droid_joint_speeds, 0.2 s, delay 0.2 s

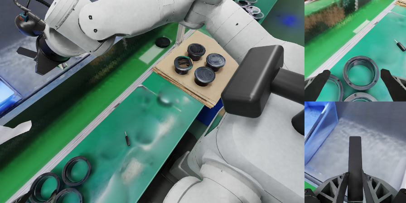R joints 17 -83 3 -83 132 34 -64, 562 151 451, 77 28 -57, 42 -90 13, 21. L joints 126 -18 -125 -78 -38 6 -74, 368 451 202, 47 -61 -64, -79 -62 0, 82. Camera 109 197 755, 30 -38 -87, -78 -62 0

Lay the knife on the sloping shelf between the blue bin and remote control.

[-0.25, -0.08, 0.11, 0.20, -0.36, 0.07, 0.12, 1.00, 0.00, 0.00, 0.00, 0.00, 0.00, 0.00, 0.00, 0.00]
